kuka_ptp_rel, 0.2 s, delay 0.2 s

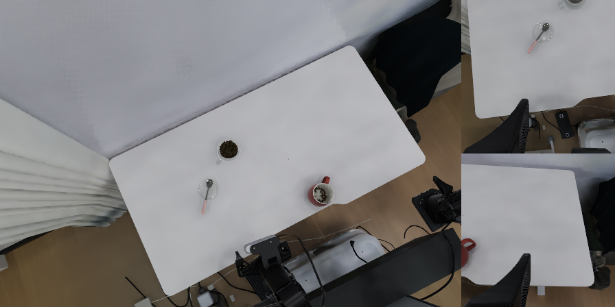R joints -4 2 -29 0 69 -4, 97 -313 369, 78 -3 -62, 1 -100 6, 100. L joints 7 39 -46 2 67 14, 175 333 405, 53 7 -84, -11 -98 -15, 100. Camera 244 365 1425, 20 -9 -98, -46 -89 -1

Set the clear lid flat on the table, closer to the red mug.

L: PTP_REL {A1 0.77, A2 16.76, A3 -7.73, A4 0.00, A5 -2.61, A6 5.39}
